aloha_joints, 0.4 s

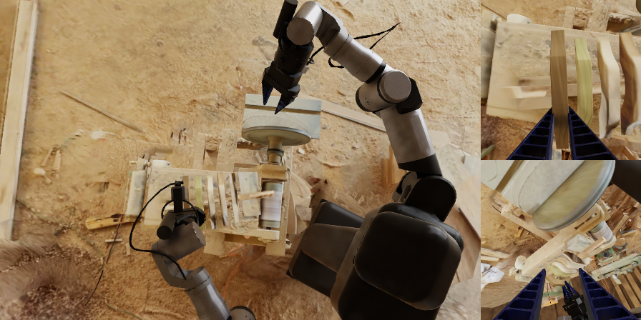R joints -94 -67 65 -37 -124 103 22, 460 -288 196, -3 48 -88, -94 30 20, 46. L joints -87 44 -56 -57 87 78 114, 553 115 89, 23 -29 -93, -83 -55 -3, 20. Camera 397 48 1172, 7 -15 -99, -89 -46 0
[-1.523, 0.768, -0.976, -1.003, 1.516, 1.362, 1.983, 0.19, -1.635, -1.165, 1.140, -0.653, -2.158, 1.790, 0.385, 0.44]

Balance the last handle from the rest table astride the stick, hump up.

[-1.477, 0.740, -0.950, -0.952, 1.504, 1.346, 2.012, 0.00, -1.660, -1.173, 1.217, -0.656, -2.219, 1.770, 0.373, 0.44]
